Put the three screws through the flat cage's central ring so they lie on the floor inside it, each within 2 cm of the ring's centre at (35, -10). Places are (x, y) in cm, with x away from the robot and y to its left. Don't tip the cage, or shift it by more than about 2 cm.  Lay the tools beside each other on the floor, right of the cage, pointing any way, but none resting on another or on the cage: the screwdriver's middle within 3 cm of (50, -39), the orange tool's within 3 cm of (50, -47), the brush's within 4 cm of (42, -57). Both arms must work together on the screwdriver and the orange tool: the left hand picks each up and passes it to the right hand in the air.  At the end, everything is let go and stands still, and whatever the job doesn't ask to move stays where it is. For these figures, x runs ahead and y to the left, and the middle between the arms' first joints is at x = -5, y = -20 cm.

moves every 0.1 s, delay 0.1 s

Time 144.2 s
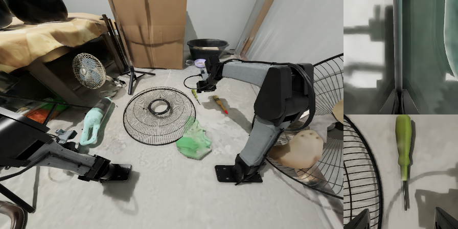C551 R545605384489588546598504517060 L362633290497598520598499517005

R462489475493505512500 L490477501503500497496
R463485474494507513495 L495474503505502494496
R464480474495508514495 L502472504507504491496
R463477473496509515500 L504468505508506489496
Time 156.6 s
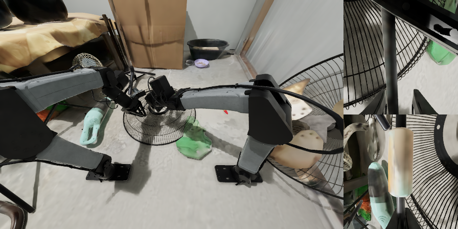C551 R462594350434554552549584476005 L459598327560580490572441464025

R509519494497500493496 L498500504501497502500
R508517494497500494496 L498500504
R506512496498500495496 L491494503500498502500
R503506498 L484487501499499502500
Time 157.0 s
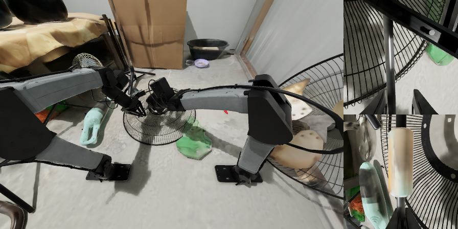C551 R464599349437559550553580473005 L459597327560580491573441466025

L477477506501497503500
L472470511503496504500
R500498501 L478478507503497505500
R507501503499496499496 L478487507504492506500
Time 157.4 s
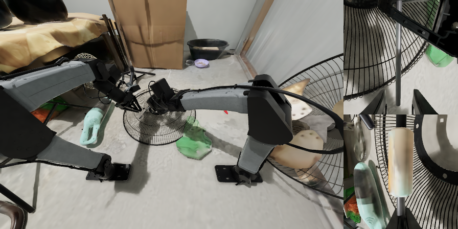C551 R465599349438560550554579472005 L452589331559581498576443468025

R514504505497493497496 L477496507505487508500
R526506510495491494496 L473500512507483509500
R535506514495490492496 L472505516508482509500
R536503512495489493496 L474509519507483508500
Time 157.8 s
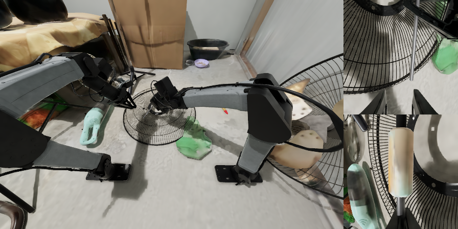C551 R472603353440566546560575472005 L446587332554584510583450475025

R535498511496488493496 L474513523506483508500
R533494510497487493496 L474513524506483508500
R533490511498487494496 L473513525507483508500
R521485508499489497496 L478509521506487507500
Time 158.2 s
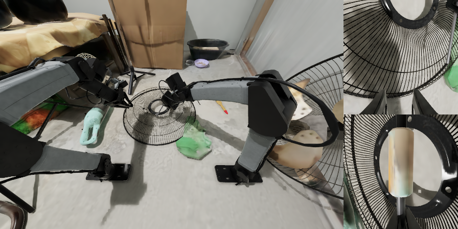C551 R486607359445574538570566472005 L440590337546586521589456486025

R522487509499490496496 L478509521506487507500
R524490510499490495496 L477511523507486508500
R530493514498489493496 L473514524507484509500
R524497511498491495496 L477511520506486507500
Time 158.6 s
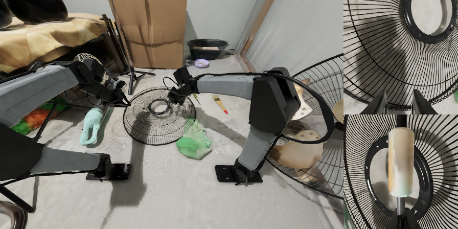C551 R495604364447578534575562477005 L434593341538587530592461495025

R526503511497491493496 L476509522506486507500
R527508509496490492496 L475509523507485508500
R531508514496490491496 L472512525507483509500
R524504511497492494496 L476510521506486508500
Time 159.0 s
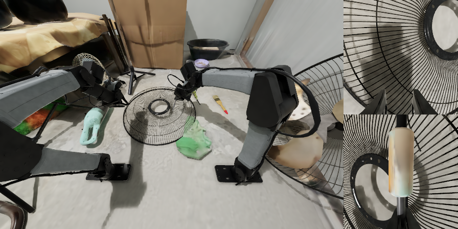C551 R505606370453583530582554481005 L429597345529588537594466505025

R526504511497492494496 L475509522506486508500
R527505510497491493496 L473510523506485508500
R531506515497490492496 L471514524506483509500
R524505511497492494496 L476512520504486508500
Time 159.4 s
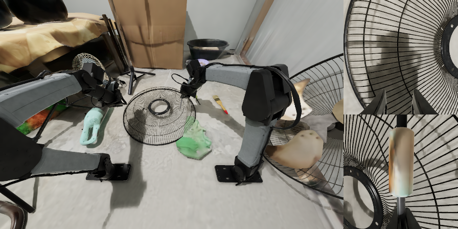C551 R515608375458587527587546485005 L424599349519588544595471516025

R526506510497492494496 L475513521504485508500
R528507510497491493496 L473515523504484508500
R532508515498491492496 L470518524504482509500
R526506511498493494496 L475516520503486508500
